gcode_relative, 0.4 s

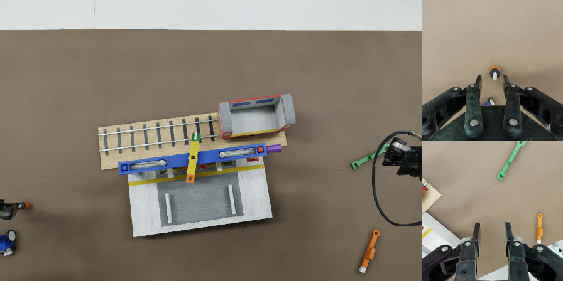R 494 -384 260, 0 0 -100, -55 -83 0, 31. L 400 545 78, 1 1 -100, -21 -98 -1, 37. Camera 454 15 873, 15 -1 -99, 0 -100 1

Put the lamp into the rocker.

T1 G91 G1 X0.0 Y0.0 Z0.0 A0.0 B0.0 C0.0 S30.3
T2 G91 G1 X-0.3 Y0.3 Z-18.3 A0.0 B0.0 C0.0 S37.3
